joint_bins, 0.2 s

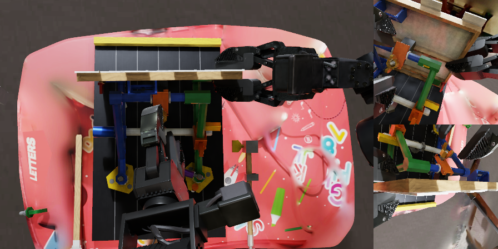R joints -27 -41 33 -93 1 8 62, 483 -110 185, 17 72 -68, 97 2 26, 15. L joints -9 6 -70 -113 -92 84 -52, 392 -9 206, 78 -4 -63, -60 -37 -71, 47. Camera 301 7 858, 14 -8 -99, -1 -100 8

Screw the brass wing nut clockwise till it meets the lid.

128 128 128 128 128 128 128 0 133 129 134 135 113 101 119 149
